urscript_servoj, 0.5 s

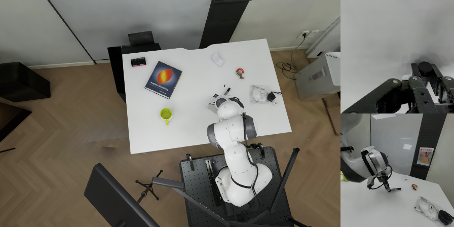R joints 28 47 -39 -129 -47 190 98, 559 -95 17, 30 -31 -90, 72 69 1, 18. Camera 195 376 1469, 22 -4 -98, -17 -98 1
servoj([0.4946, 0.8198, -0.6763, -2.2546, -0.8155, 3.3138, 1.7189])
rq_move(202)

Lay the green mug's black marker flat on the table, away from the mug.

servoj([0.4932, 0.8123, -0.6758, -2.2643, -0.8120, 3.3141, 1.7009])
rq_move(254)
